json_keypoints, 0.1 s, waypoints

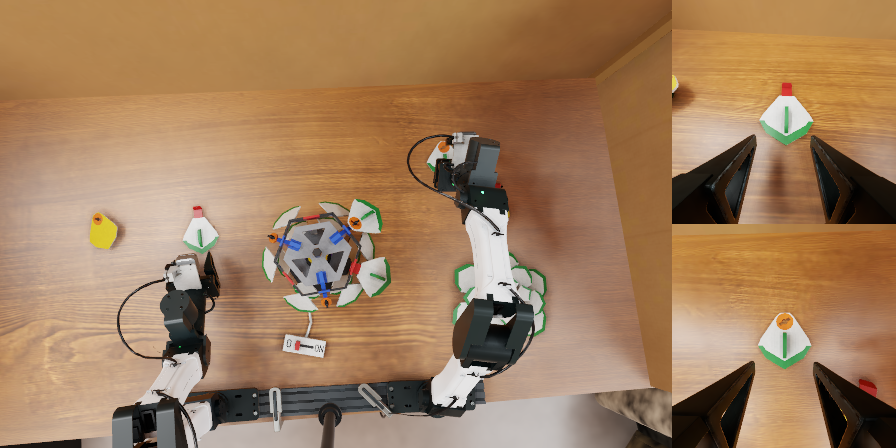R 524 -320 74, 50 -2 -87, -4 -100 0, 60. L 336 281 48, 85 8 -52, 9 -100 0, 56. Camera 271 -28 1115, 12 -2 -99, -4 -100 1
{"right": {"points": [464.5, -318.1, 177.9, 525.9, -280.4, 74.0, 523.0, -360.0, 73.9]}, "left": {"points": [233.7, 271.8, 110.7, 339.1, 243.4, 47.9, 332.1, 319.4, 48.2]}}

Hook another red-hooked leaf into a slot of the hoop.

{"right": {"points": [464.2, -318.1, 177.9, 525.7, -280.0, 74.1, 522.8, -360.1, 74.0]}, "left": {"points": [233.6, 272.0, 113.1, 339.1, 242.9, 50.7, 332.4, 319.3, 50.8]}}
